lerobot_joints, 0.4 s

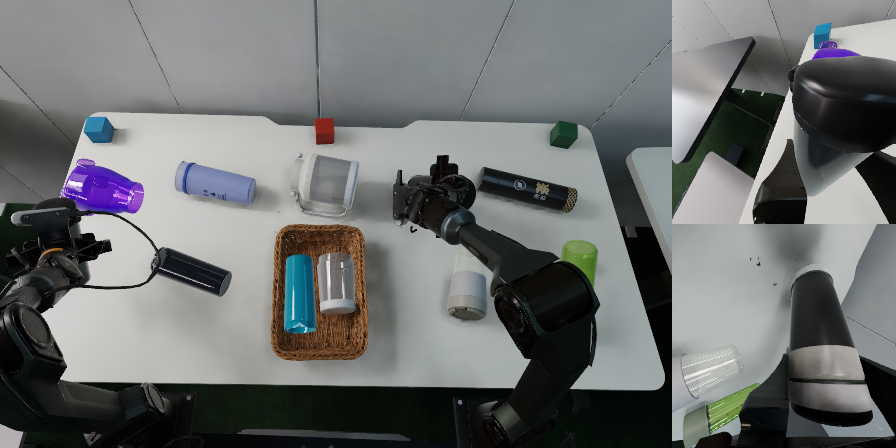R joints 26 111 -71 -57 48 -23, 444 -253 148, 52 -42 -74, 83 4 56, 77. L joints 34 94 -35 -19 -12 39, 316 536 134, 56 46 -69, 33 -89 -33, 65. Camera 5 1 923, 42 -2 -91, 1 -100 2
{"right_j1.pos": 26.0, "right_j2.pos": 110.7, "right_j3.pos": -70.8, "right_j4.pos": -57.3, "right_j5.pos": 48.1, "right_j6.pos": -22.7, "right_grip.pos": 78, "left_j1.pos": 33.6, "left_j2.pos": 94.1, "left_j3.pos": -35.3, "left_j4.pos": -18.6, "left_j5.pos": -12.3, "left_j6.pos": 39.1, "left_grip.pos": 66}

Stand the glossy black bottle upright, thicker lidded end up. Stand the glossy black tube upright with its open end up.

{"right_j1.pos": 25.8, "right_j2.pos": 107.1, "right_j3.pos": -70.5, "right_j4.pos": -57.0, "right_j5.pos": 51.0, "right_j6.pos": -45.2, "right_grip.pos": 37, "left_j1.pos": 26.6, "left_j2.pos": 99.3, "left_j3.pos": -33.2, "left_j4.pos": -31.4, "left_j5.pos": -32.3, "left_j6.pos": 30.7, "left_grip.pos": 24}
